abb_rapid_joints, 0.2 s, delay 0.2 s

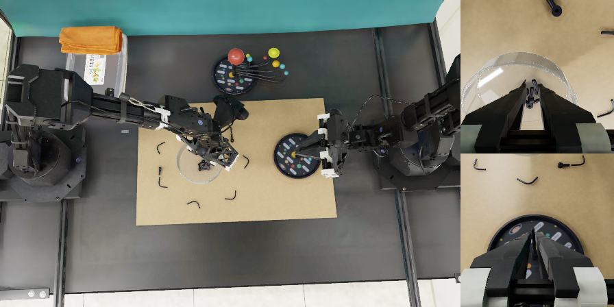R joints -2 0 79 -1 -49 1, 6 -178 53, 2 86 -51, 100 -3 -1, 1. L joints 1 23 13 0 54 -53, 8 52 29, -1 1 -100, -57 -82 0, 10. Camera -303 -6 1066, 29 0 -96, -3 -100 -1
T_ROB_R: MoveAbsJ [-1.8,0.4,79.4,-0.6,-49.1,1.3], vmax, fine, tool0;
T_ROB_R: g_MoveTo 0.7;
T_ROB_L: MoveAbsJ [1.1,23.1,12.7,-0.3,54.4,-53.4], vmax, fine, tool0;
T_ROB_L: g_MoveTo 10.2;

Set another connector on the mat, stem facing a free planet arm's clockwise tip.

T_ROB_R: g_MoveTo 0.0;
T_ROB_L: MoveAbsJ [1.1,23.8,12.6,-0.3,53.5,-53.7], vmax, fine, tool0;
T_ROB_L: g_MoveTo 9.9;
